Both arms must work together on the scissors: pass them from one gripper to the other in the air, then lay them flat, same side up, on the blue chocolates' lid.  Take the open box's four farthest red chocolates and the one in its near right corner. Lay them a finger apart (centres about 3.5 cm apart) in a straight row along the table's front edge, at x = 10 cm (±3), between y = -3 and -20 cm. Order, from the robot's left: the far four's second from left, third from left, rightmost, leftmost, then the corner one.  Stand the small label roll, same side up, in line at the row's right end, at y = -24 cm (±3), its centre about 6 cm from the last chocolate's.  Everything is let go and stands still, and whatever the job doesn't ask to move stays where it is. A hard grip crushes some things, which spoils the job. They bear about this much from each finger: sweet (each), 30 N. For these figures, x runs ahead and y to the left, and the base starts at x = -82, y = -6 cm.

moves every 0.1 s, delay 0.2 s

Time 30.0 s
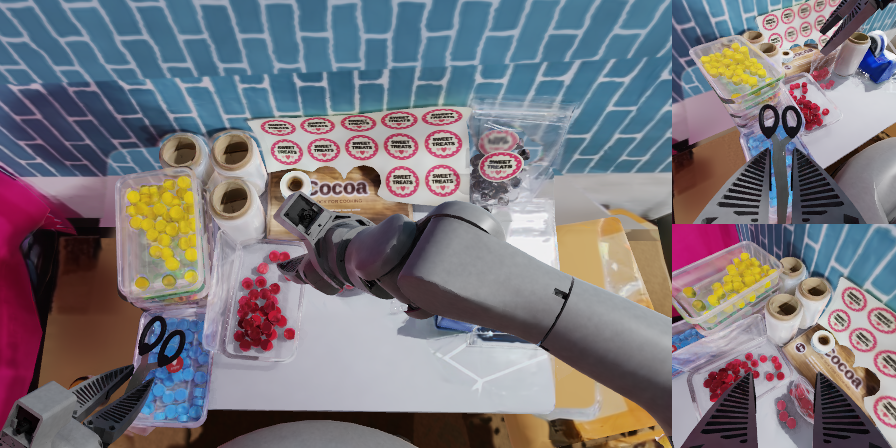C569 R479697321461583539563494577079e574620242 L421702270526577559591501458027e363644154 E500533

R504510529502519507500 L509529504500487498490
R502511528502518507500 L511528506500489498490e501503506
R497517527501512504500e484524500 L506521509501493499490e494491507
R494521525501506502500e479520503 L499516507
R495523517500503501500 L498511506
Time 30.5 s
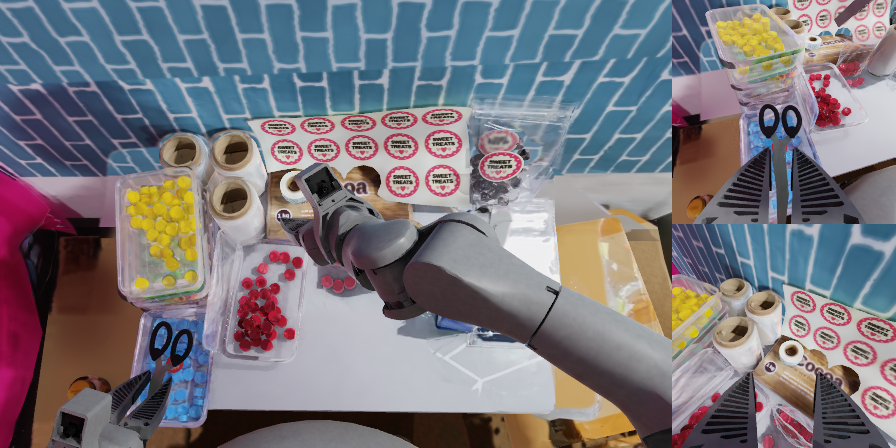C569 R481700338466577554584499555079e572628241 L424717271515577563597500477027e365648153 E500533

R494519512 L499508505
R495516510 L499506505e496493502
R495514508 L499505505e496492502
R496511507 L498504504
R497509505 L499503503
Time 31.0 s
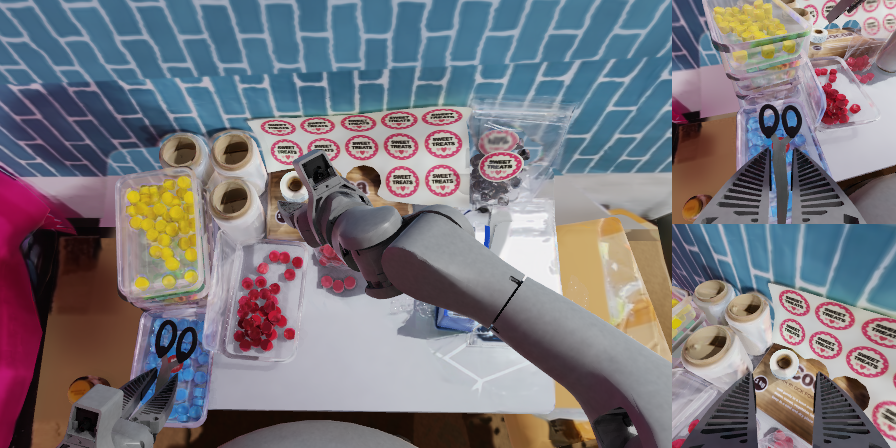C569 R479708345467577555585500552079e564633243 L424722273514577563597500477027e364646155 E500533

R497508504 L499502503
R498508503 L499501503
R498507503 L499501503
R499507503 L499501504
R498507503 L499501504
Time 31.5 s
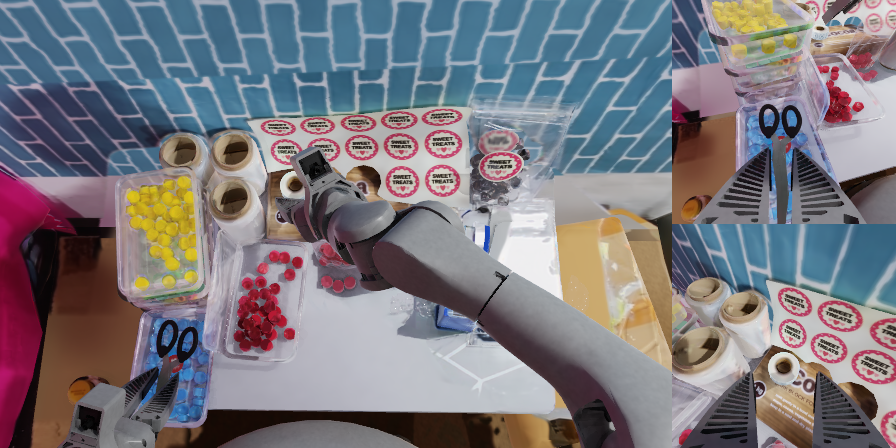C569 R477711348466577555585500552079e561634243 L424724273514577563597501477027e363645156 E500533

R499506502 L499500504
R499504500 L500498504
R500503500 L500498503
R500503500 L499498503
R501503500 L499498503
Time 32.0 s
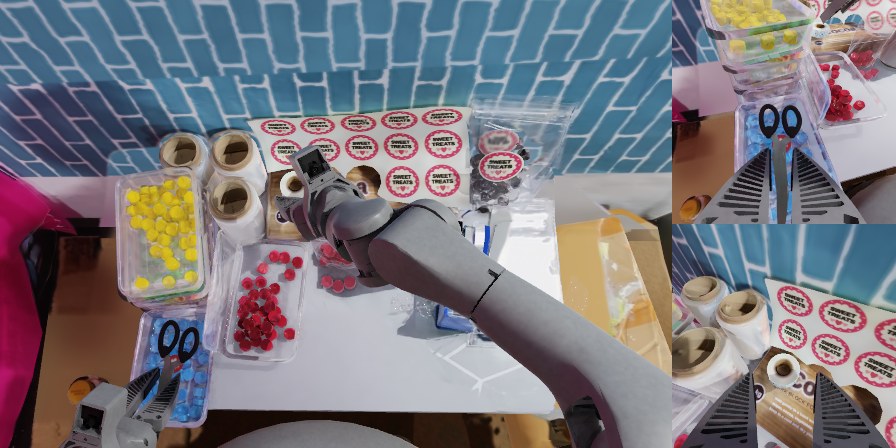C569 R477712349466577555585500552079e559634244 L424725273514577562597500477027e363645156 E500533

R501503499 L500498502
R500502499
hold
hold
hold
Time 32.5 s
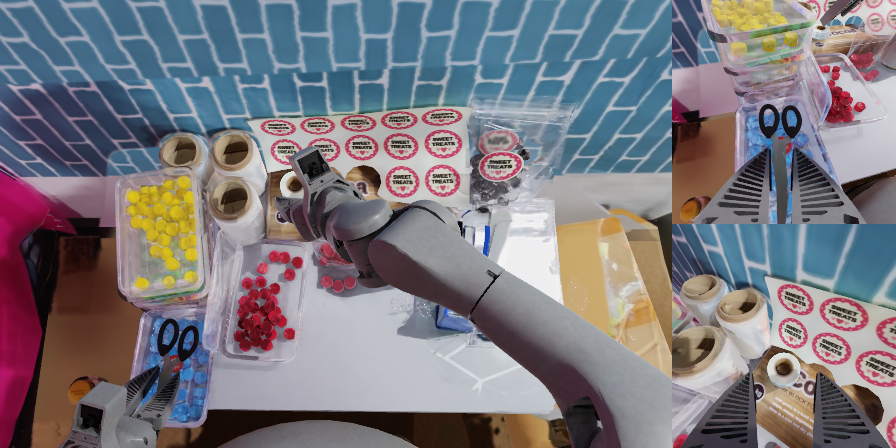C569 R477713348466577555585500552079e559634244 L424724274514576563597500478027e363645156 E500533

L499500500500500500516
L499500500500500500516
L500500500500500500511
hold
hold
hold
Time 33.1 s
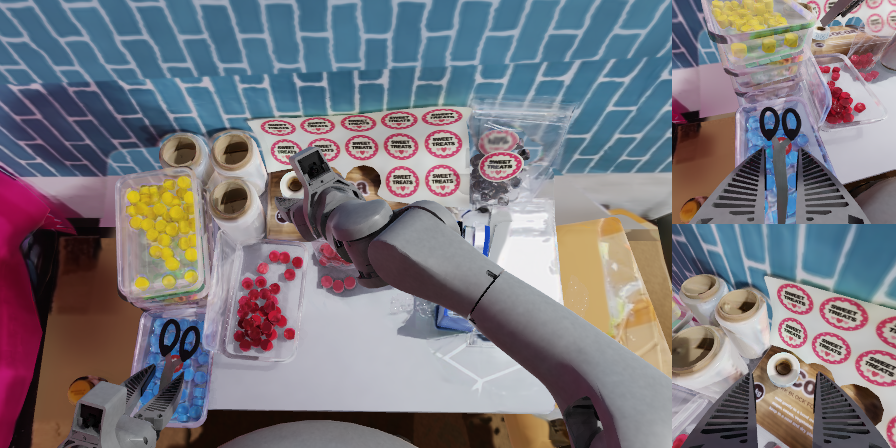C569 R477713349467577555585500552079e559635244 L424724274514576563598500478040e363645156 E500533

R497508505 L499487497
R495514509 L499477494
R492514508 L501479491
R494507504 L501490493
R495506503 L501492494e495489498
R496507504 L501490493e494486498
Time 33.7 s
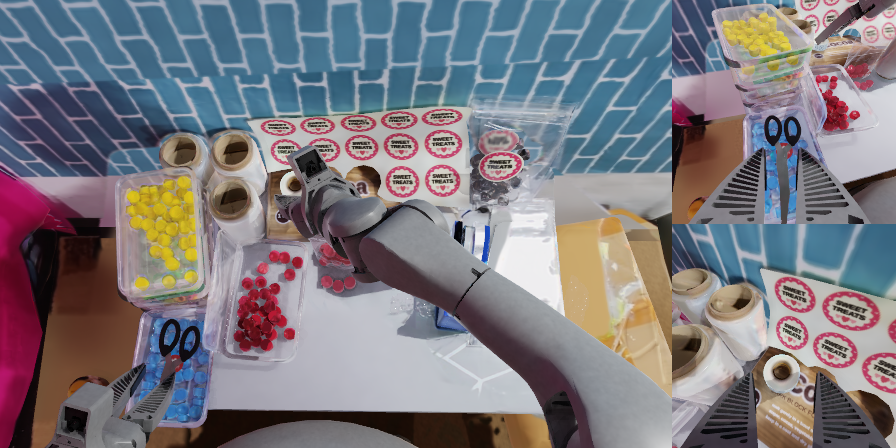C569 R475717352467577555585499552079e554636244 L423716273514576564598501478040e363643155 E500533

R495507504 L501489495
R495506503 L502492495
R496505502 L501494496
R497504502 L501495496
R497503502 L501496495e496488499
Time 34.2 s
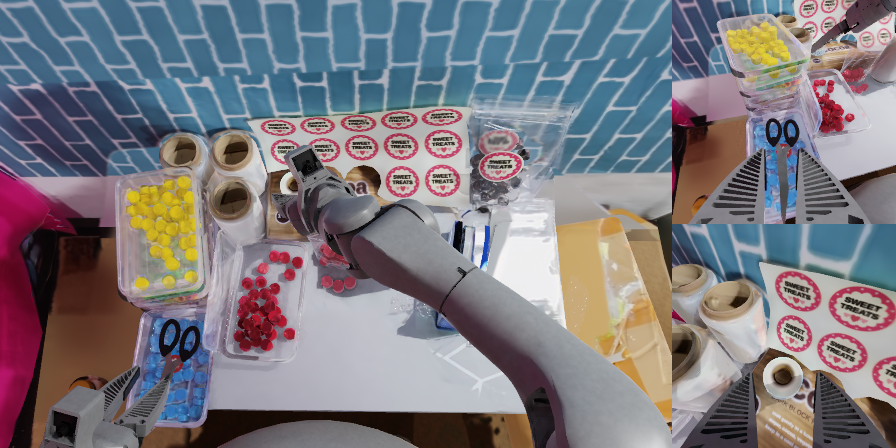C569 R474720354467577555585499552079e551637244 L423711272514576564598500479040e361639155 E500533

R497503502499501500500 L501496495e495487499
R497504501 L501496496
R497503500 L502497497
R498502499 L502499498
L502500498
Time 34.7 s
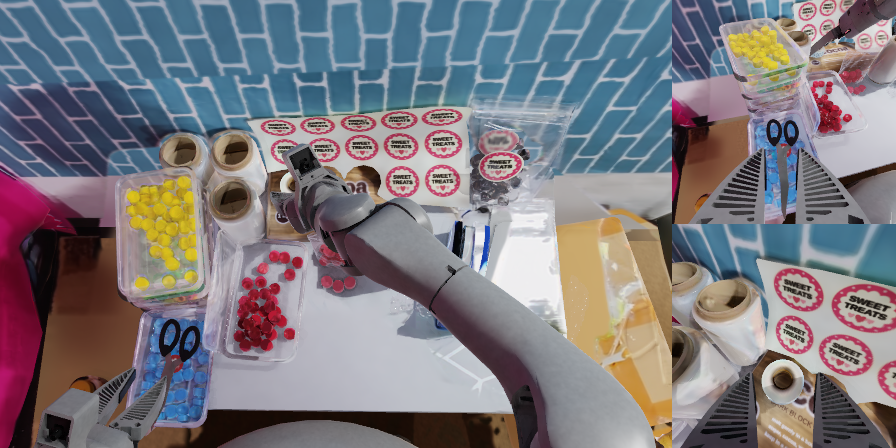C569 R473722355468577555586500551079e548637245 L422708271514576563598501478040e360636155 E500533

L501500498
L501500498
L502500498
L502500499
hold
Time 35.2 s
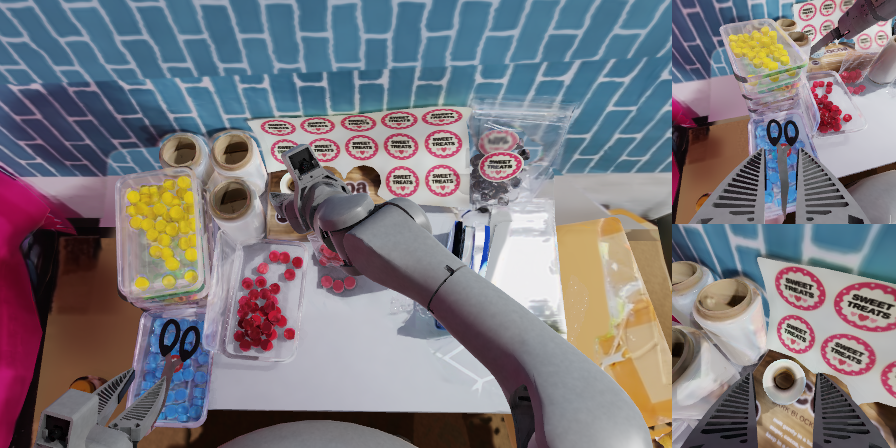C569 R473722355467577555586500551079e548637245 L423708270514576563598501478040e360636155 E500533

hold
R500500500500500500495
R500500500500500500495
R500500500500500500492
R500500500500500500492
R500500500500500500492
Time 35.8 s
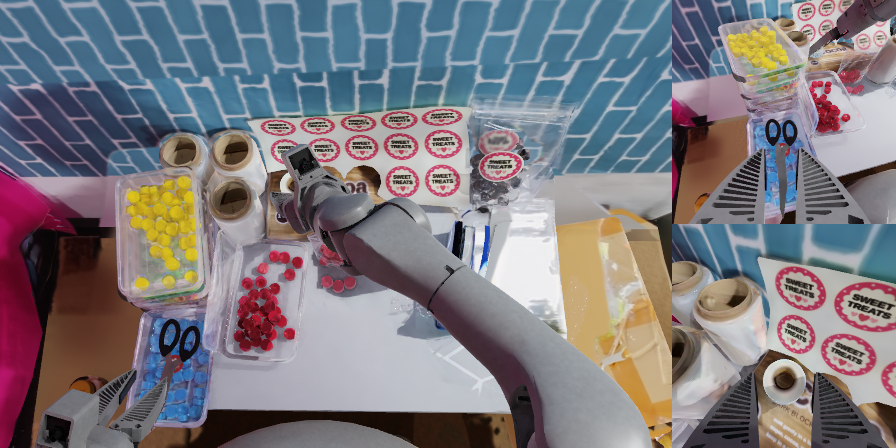C569 R473722355467577555586500551071e548637245 L423708270514576563598501478040e360636155 E500533

R500500500500500500492
R500500500500500500492
R500500500500500500492
R500500500500500500492
R500500500500500500492
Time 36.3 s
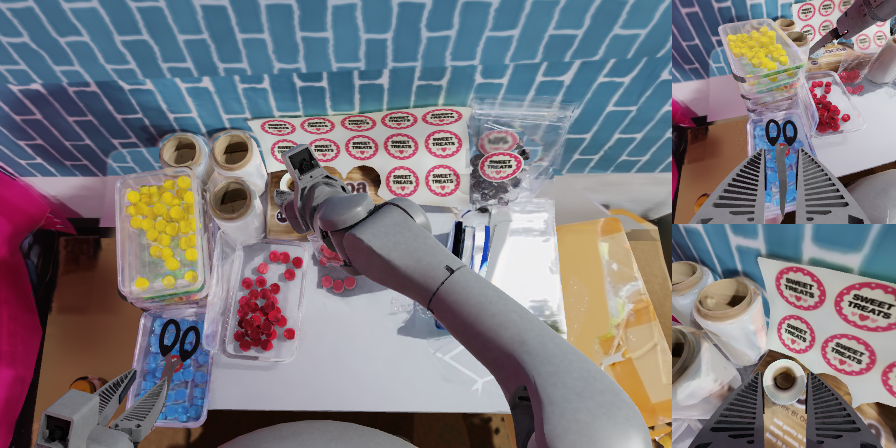C569 R473722355467577555586500551053e548637245 L423708270514576563598501478040e360636155 E500533

R500500500500500500492
R500500500500500500492
R500500500500500500495
R500500500500500500495
R500500500500500500506
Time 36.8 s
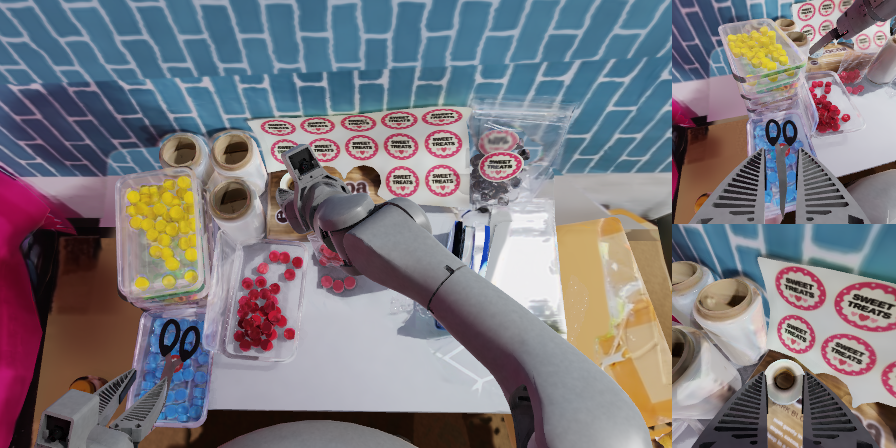C569 R473722355467577555586500551046e548637245 L423708270514576563598501478040e360636155 E500533

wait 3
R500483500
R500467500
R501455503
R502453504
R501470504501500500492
